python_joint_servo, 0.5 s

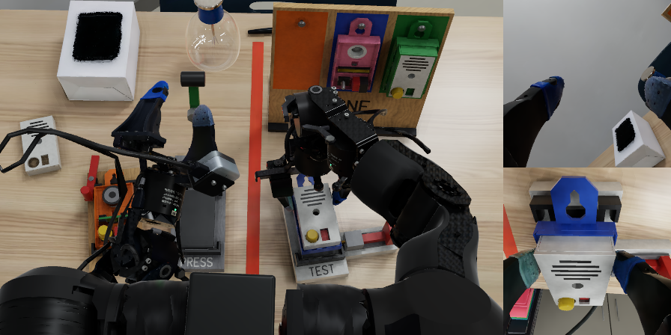R joints 51 12 -70 46 61 -23 -83, 286 -93 62, -24 -6 -97, 17 -98 1, 60. L joints 8 -27 34 113 48 26 19, 321 84 305, 96 -17 20, 7 -57 -82, 70. Camera -99 -8 1012, 42 1 -91, 2 -100 0
right.servo_j([0.895, 0.212, -1.215, 0.801, 1.069, -0.394, -1.456])
right.gripper.move(0.060)
left.servo_j([0.144, -0.475, 0.590, 1.979, 0.830, 0.449, 0.333])
left.gripper.move(0.070)

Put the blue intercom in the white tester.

right.servo_j([0.882, 0.209, -1.208, 0.778, 1.084, -0.367, -1.425])
right.gripper.move(0.019)
left.gripper.move(0.071)
